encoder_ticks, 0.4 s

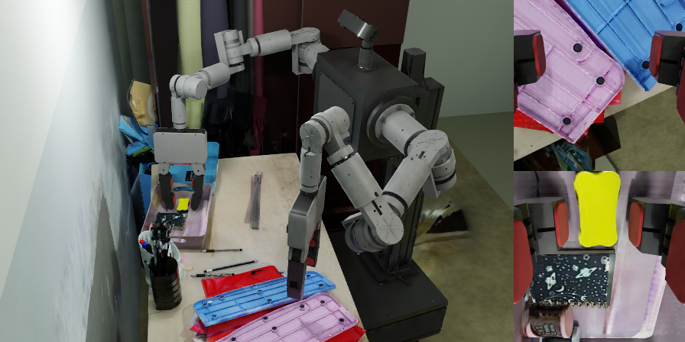R joints -4 92 19 -37 -104 -91 -31, 570 -184 22, 6 13 -99, -93 37 -1, 68. L joints -157 -60 128 -108 -79 132 -23, 383 431 172, 0 -1 -100, -69 -72 1, 106. Camera 874 1408 1261, -29 -77 -56, -94 35 0
2003,3100,2261,1630,864,1018,1695,68,264,1370,3505,823,1146,3549,1784,106

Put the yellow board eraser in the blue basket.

1998,3105,2269,1650,855,1021,1687,50,264,1370,3505,823,1146,3549,1784,106
